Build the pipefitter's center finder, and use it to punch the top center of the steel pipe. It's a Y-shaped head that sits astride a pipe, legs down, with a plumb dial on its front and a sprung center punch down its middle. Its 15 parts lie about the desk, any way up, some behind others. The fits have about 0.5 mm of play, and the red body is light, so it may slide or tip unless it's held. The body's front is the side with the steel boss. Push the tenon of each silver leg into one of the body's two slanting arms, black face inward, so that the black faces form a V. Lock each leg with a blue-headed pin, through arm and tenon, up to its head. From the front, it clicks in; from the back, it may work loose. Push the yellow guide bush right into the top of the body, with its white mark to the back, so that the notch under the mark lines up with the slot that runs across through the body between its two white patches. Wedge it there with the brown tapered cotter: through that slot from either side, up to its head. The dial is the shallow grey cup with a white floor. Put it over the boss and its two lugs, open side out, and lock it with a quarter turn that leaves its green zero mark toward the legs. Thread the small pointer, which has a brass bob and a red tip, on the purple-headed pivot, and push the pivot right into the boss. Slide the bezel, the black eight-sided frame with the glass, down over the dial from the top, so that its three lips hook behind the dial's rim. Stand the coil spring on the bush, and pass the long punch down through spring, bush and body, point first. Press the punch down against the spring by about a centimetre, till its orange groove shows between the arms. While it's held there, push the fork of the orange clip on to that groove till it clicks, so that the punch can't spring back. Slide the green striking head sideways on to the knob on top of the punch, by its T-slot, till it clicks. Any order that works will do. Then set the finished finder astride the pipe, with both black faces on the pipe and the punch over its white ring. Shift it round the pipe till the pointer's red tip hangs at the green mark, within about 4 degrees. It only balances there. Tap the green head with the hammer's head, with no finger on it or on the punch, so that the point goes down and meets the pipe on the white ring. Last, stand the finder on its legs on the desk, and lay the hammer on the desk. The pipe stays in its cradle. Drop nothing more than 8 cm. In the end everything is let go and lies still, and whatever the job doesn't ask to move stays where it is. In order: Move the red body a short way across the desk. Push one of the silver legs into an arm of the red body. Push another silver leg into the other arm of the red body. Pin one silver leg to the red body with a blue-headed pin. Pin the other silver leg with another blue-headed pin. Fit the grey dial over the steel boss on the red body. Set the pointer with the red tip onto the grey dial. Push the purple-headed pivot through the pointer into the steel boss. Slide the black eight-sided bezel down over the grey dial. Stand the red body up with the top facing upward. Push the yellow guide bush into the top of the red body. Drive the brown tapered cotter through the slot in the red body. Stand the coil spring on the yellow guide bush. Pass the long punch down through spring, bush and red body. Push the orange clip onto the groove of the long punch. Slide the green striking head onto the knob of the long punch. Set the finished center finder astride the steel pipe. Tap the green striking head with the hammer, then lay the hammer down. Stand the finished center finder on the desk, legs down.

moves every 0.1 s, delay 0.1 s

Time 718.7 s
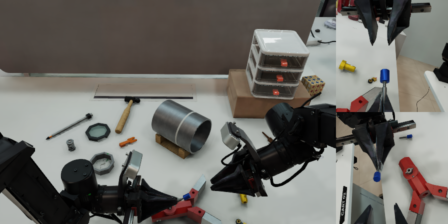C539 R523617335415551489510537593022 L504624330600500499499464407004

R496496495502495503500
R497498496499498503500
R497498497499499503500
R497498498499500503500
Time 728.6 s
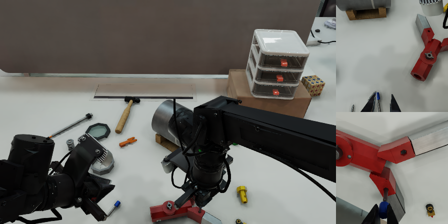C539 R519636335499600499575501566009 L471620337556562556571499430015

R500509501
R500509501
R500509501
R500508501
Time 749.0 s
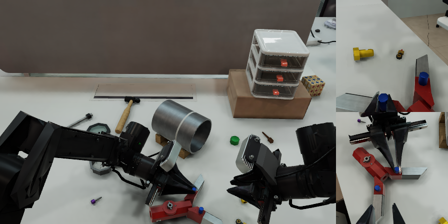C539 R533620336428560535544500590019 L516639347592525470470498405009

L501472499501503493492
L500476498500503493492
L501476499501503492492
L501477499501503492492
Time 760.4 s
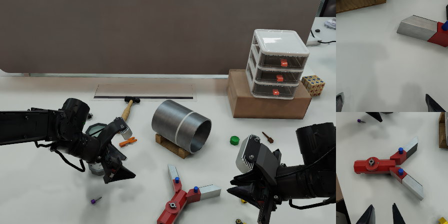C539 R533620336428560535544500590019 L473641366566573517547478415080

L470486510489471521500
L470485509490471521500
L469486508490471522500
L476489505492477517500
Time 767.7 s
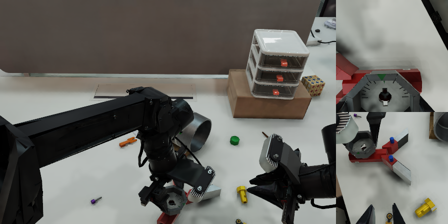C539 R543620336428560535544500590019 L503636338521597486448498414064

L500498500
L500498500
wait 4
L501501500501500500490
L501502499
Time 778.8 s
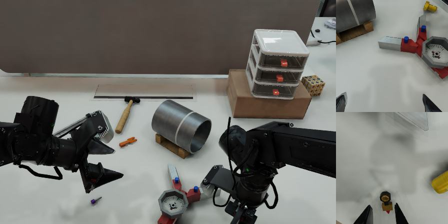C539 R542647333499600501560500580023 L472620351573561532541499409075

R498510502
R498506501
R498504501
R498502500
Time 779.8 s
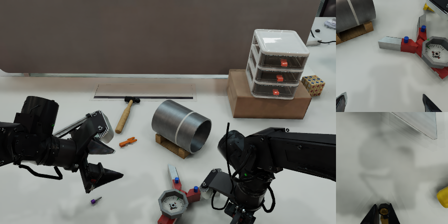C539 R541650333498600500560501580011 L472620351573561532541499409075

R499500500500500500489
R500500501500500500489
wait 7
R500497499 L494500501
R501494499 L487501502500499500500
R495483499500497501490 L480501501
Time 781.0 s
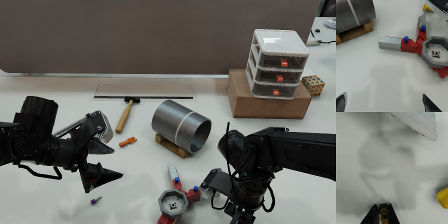C539 R541650333498600500560501580011 L471620351573561532541499409075

R489474500500493501490 L478501500
R478467502501486503490 L481501498
R470466501501480504490 L485500498
R461467501501473506490 L493500497
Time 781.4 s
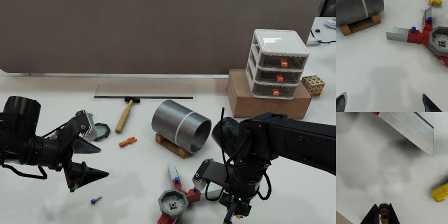C539 R535640335496600501550501586011 L463620352572561533542499409075

R456470501500468506490 L500500497
R452477501500465507490 L502500498
R451483501501464507490
R455493500501467507490
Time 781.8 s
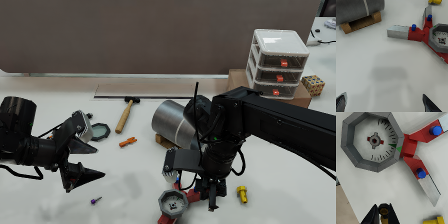C539 R517630338486599500512502599011 L462620351572561533542499409075

R459499500501470506490
R472508500501479504490
R482514499501486503490
R493512501500494502490
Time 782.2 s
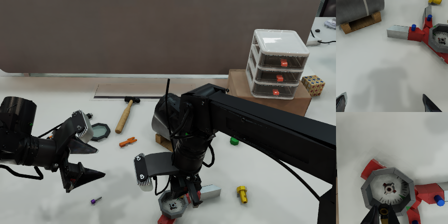C539 R504631338480598495479501598011 L462620351572561533542499409075

R499509502
R501504500
hold
hold
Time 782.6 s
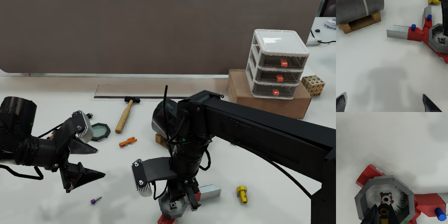C539 R503635339479598494475500597011 L462620351572561533542499409075

hold
hold
hold
hold
hold
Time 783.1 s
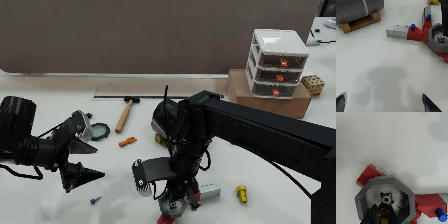C539 R503635338479598494475501597011 L462620351572561533542499409075

hold
R498501498
R496504497
R499505499
R500505501
R501504503
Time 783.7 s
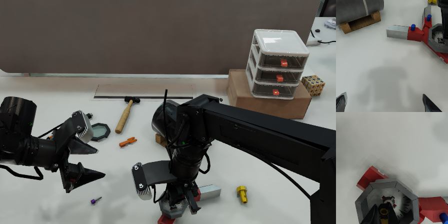C539 R503637338479598493475501597011 L462620351572561533542499409075

R502504503
R503505502
R503505501
R502503502
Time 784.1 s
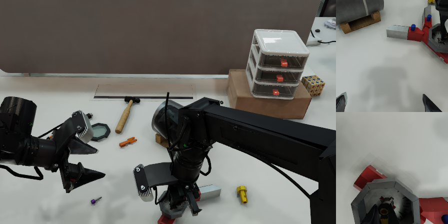C539 R503638338479598494475501597011 L462620351572561533542499409075

R501502501
hold
hold
hold
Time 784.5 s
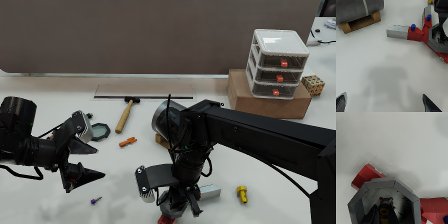C539 R504640338479598494475501597011 L462620351572561533542499409075

hold
hold
hold
hold
R499500501
R499501501
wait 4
R499501501500500500514
R500501500500500500507
hold
hold
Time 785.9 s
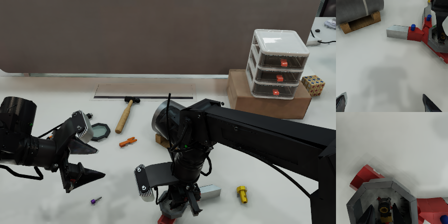C539 R504639339478597494475500597019 L462620351572561533542499409075

hold
hold
hold
R499497499 L494507497500497501460
R497493497 L487514494500494501460
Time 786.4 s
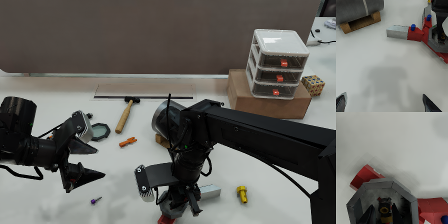C539 R504639339478597494475500597018 L462620351572561533542499409067

R497485497 L479525490499489502463
R497478498 L473533488500485503482
R513475506500508510500 L472536486500483503493
R529475514500515519500 L472534487501483503500
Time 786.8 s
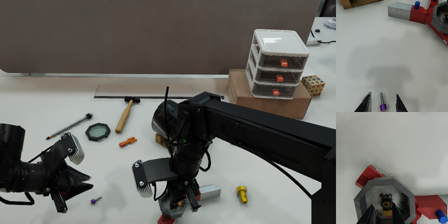C539 R503634338476597494476500597018 L455631344567563540553497415024

R541475522501521527500 L476526491501486502500
R542476523502522531500 L481519494501489502500
R542476521503522533500 L490509499502494502500
R543476521504522534500 L496503502501497502500
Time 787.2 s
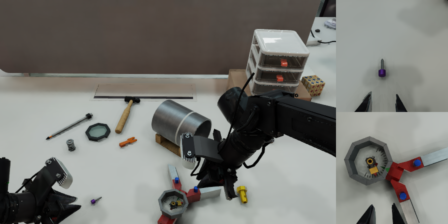C539 R520627345446584504504498600018 L448640338559564549565498424024

R535478516504517528500 L498500503
R526481512504512522500 L498501503
R509486505503505513500 L497501503
R499491501502501506500 L497501503
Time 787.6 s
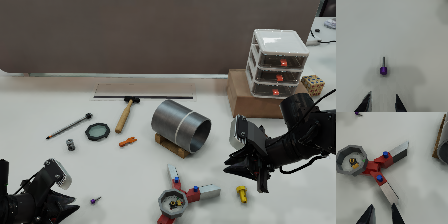C539 R534622350425563521527500596018 L447640338558564550566498425024

R495494500 L498501502
R497496500 L498500502
R498497500 L499500502
R498497500
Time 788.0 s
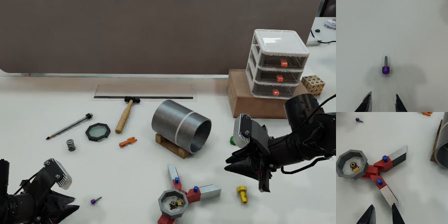C539 R534621351424561522528500596018 L447641339557564551567499426024

R498497500
R499497500
R499498500
hold
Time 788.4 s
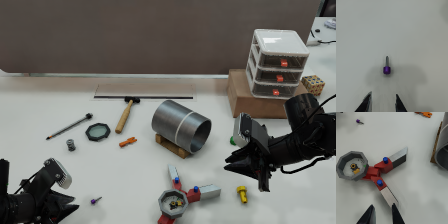C539 R533620351423560522527500596018 L447641339557565551567499426024

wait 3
L506507505
L512514510
L514515512
L513513512
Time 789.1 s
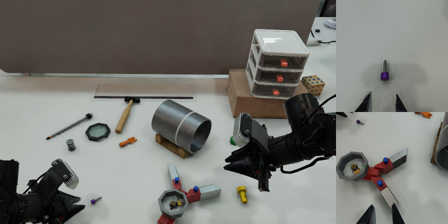C539 R533620351423560522527500596018 L450644341557565550567499426024

L510511511
L508509510
L506505508
L505503505
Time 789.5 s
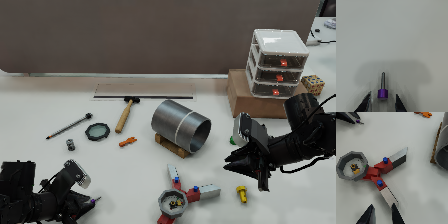C539 R533620351423560522527500596018 L454649345557565550567499426024

L502502503
hold
L499500500
L498500500
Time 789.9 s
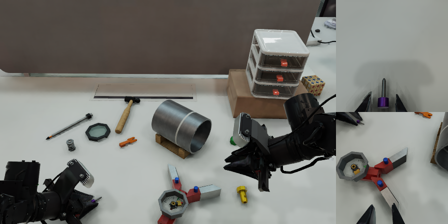C539 R533620351423560522527500596018 L455649346557565551567499426024

L498500500
hold
L500500500500500500477
L499500500500500500477
L499500499500500500490
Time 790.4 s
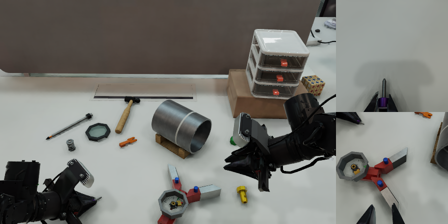C539 R533620351423560522527500596018 L455649346557564551567500426009

L499501499499500500492
L500501499499500500492
L500501499500500500492
hold
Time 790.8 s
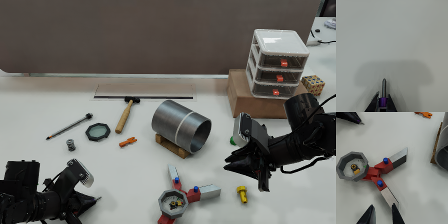C539 R533620351423560522527500596018 L455649346557565551567499426009

hold
hold
hold
L500497499
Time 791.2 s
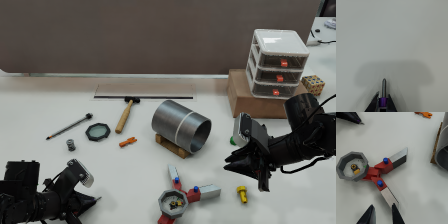C539 R533620351423560522527500596018 L455649346557564551567500426009

L500493499
L505484499502505503492
L510477500504509507492
L516474499509517513492
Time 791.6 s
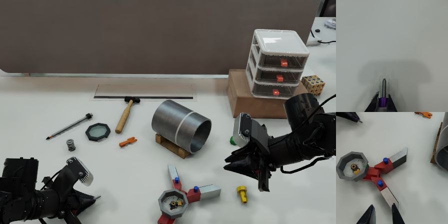C539 R533620351423560522527500596018 L455646346557565550565501424009

L520477496511523518492
L523479494513528522492
L524481493515531524492
L525483493516533525492
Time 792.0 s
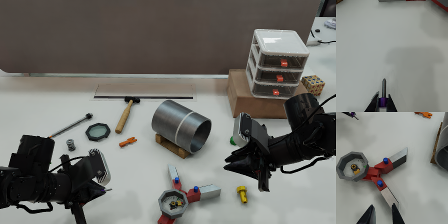C539 R533620351423560522527500596018 L464637345556571542536525410009

L525484493517533526492
L525485493517533526492
L524488494516533527492
L523490494516533527492
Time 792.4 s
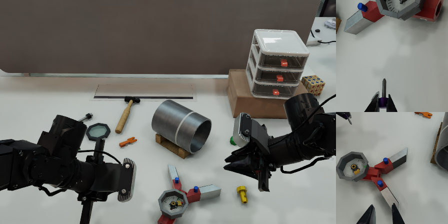C539 R533620351423560522527500596018 L474630342548580535484547413009

L523490494517533527492
L523491495517533526492
L523492496517533526492
L523494496516533526492
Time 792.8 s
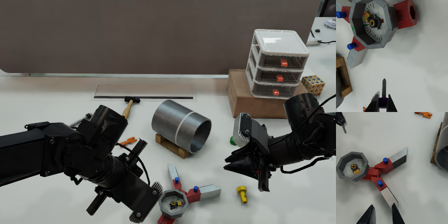C539 R533620351423560522527500596018 L484627340535587534435549442009

L523494495516533526492
L523495496517533526492
L523496497517533526492
L522499497516530524492
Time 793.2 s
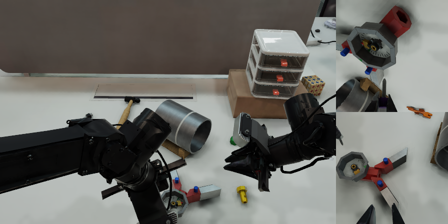C539 R533620351423560522527500596018 L494625338522589539406530485009

L520502497515528522492
L515508499512522517492
L511512501509516513492
L505511503506508507492
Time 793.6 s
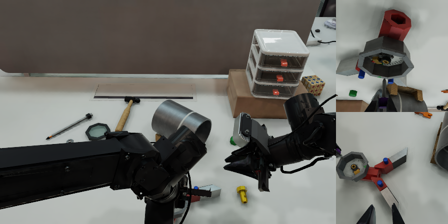C539 R533620351423560522527500596018 L502628337515588546402506521009

L500509504503502503492
L499503504
L500500503
L499499502
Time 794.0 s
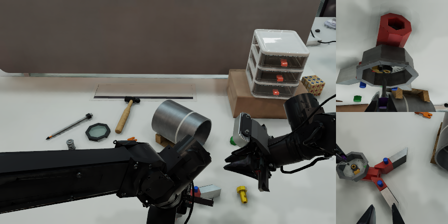C539 R533620351423560522527500596018 L503631337514587547403501526009

L499499502
L499499502
L499499502
hold
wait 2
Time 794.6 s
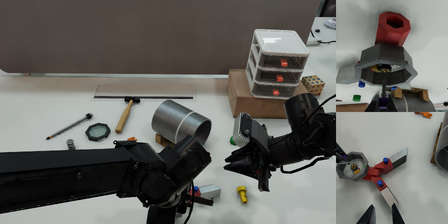C539 R533620351423560522527500596018 L502631338513587548403501525009

hold
L500501500
L500503501
L500505501
L500506501501500500492
L499504501
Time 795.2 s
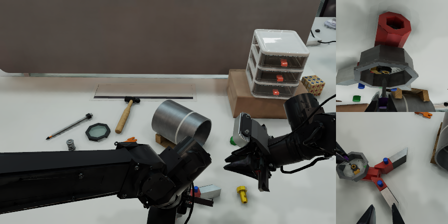C539 R533620351423560522527500596018 L503632338513587548403501525009

L500502501
hold
hold
hold
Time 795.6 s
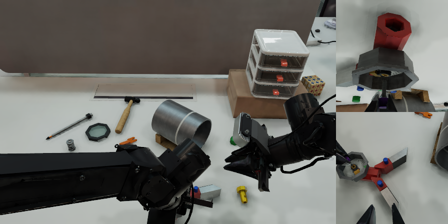C539 R533620351423560522527500596018 L503633338513586549403501525009

hold
L500503500
L499506500
L499507500
L500506500
L501505500
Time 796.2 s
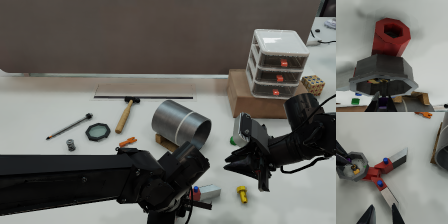C539 R533620351423560522527500596018 L502635338513586549403500525009

L501504500
L501505500
L500505500
L500506499
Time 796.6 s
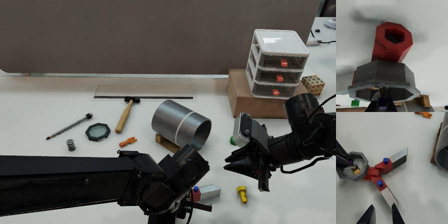C539 R533620351423560522527500596018 L502637338513586549403500525009

L501505499
L500505500
L500505500
L500505500
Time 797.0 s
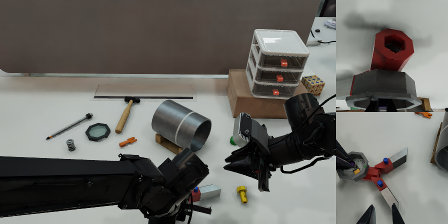C539 R533620351423560522527500596018 L502639338513586549403500525009

L500507500499500500492
L500500500500500500492
L500500500
hold
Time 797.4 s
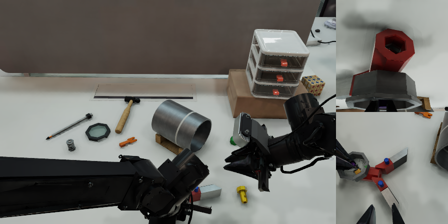C539 R533620351423560522527500596018 L503639338513586550403500525009

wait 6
L500501499500500500514
L500501499500500500508
hold
hold
hold
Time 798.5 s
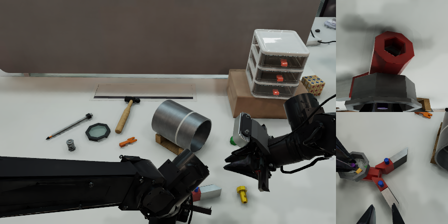C539 R533620351423560522527500596018 L502639338513586549403500525017

hold
L501494500
L501490499
L500488498
L500486499
L500489499
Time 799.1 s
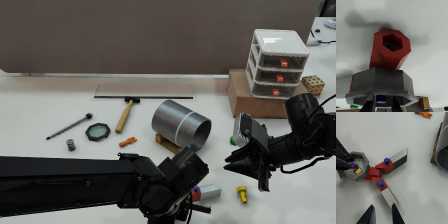C539 R533620351423560522527500596018 L502637338513586549403500525017

L500491499
L501494499
L501495500
L501495501
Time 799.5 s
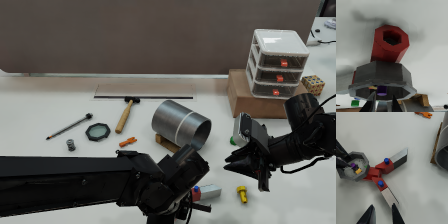C539 R533620351423560522527500596018 L502636337513586549403500526017

L501496501
L501496501
L501497501
L500497501
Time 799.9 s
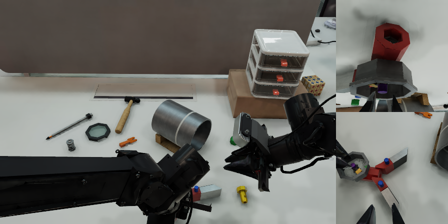C539 R533620351423560522527500596018 L502635338513586549403500525017

L500499500
hold
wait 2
L500497499
L499494499
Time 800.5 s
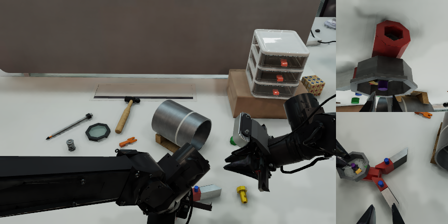C539 R533620351423560522527500596018 L502635338513586550403500525017

L496491507498491495500
L493491515496483491500
L489495524494474486500
L487501528492469483500
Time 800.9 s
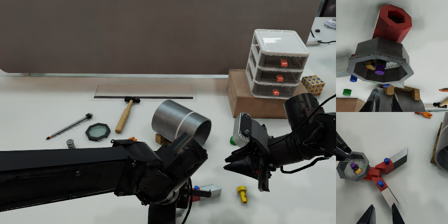C539 R533620351423560522527500596018 L501631341513586550401508511017

L486506530491465481540
L485506531491463479540
L484506532492462479540
L483506532492462478537
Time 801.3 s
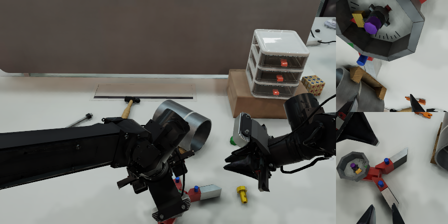C539 R533620351423560522527500596018 L495631353511587548411530466057

L481507532492461478524
L480507532492461478510
L478506532492461478500
L477506531493462478500
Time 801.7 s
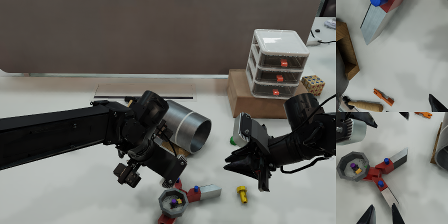C539 R533620351423560522527500596018 L486633366510588547450545426087

L475507530493462478500
L474507530493462478500
L472506529494461477500
L471506528494461477500
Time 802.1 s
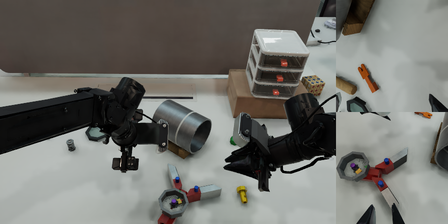C539 R533620351423560522527500596018 L476634378509588546504546411087

L470506528494461477500
L469506528495462477500
L466506526495462477500
L465506525495462477500
